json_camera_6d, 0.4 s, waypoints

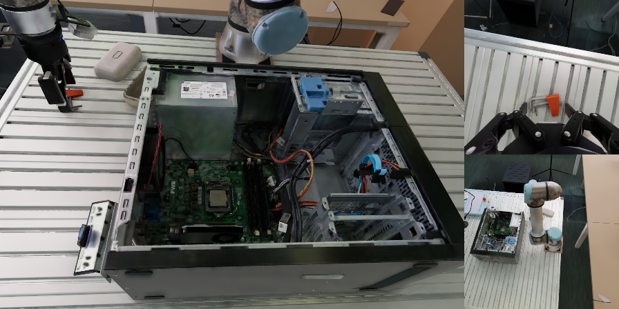R -372 -131 643, -10 59 80, -22 -80 56, 88. Camera 484, 10 -60 -80
{"arm": {"position": [-0.372, -0.131, 0.643], "rotation": [-0.969, 0.118, -0.215, -0.222, -0.796, 0.563], "gripper": 0.088}}

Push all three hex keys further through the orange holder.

{"arm": {"position": [-0.371, -0.125, 0.653], "rotation": [-0.967, 0.128, -0.221, -0.233, -0.795, 0.560], "gripper": 0.088}}
